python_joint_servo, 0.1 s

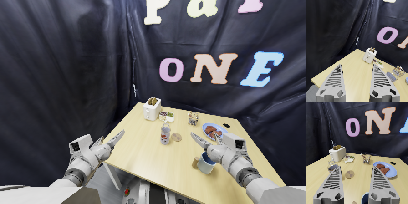R joints -142 5 8 -167 6 -25 6, 221 -260 255, 94 -1 -35, -2 -100 -3, 119. L joints 140 -17 -10 -167 -18 31 -12, 220 251 250, 94 -3 -34, 9 -94 32, 119. Base. Camera -119 25 660, 87 0 -50, 0 -100 0
right.servo_j([-2.483, 0.087, 0.145, -2.922, 0.101, -0.443, 0.108])
right.gripper.move(0.119)
left.servo_j([2.450, -0.288, -0.167, -2.920, -0.314, 0.535, -0.203])
left.gripper.move(0.119)
base.move(0.000, 0.000, 0.000)

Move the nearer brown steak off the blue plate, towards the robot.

right.servo_j([-2.457, 0.091, 0.152, -2.916, 0.106, -0.472, 0.105])
right.gripper.move(0.079)
